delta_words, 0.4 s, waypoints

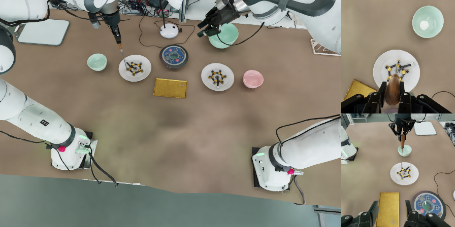R 138 626 672, -71 71 5, 7 0 100, 49. L -260 752 739, -3 100 -2, -38 0 92, 24. Camera 1044, 1 92 40, 100 -1 0

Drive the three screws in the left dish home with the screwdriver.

R right 0 tipaway 0 close 1 L right 2 up 2 away 3 tipaway 0 close 24
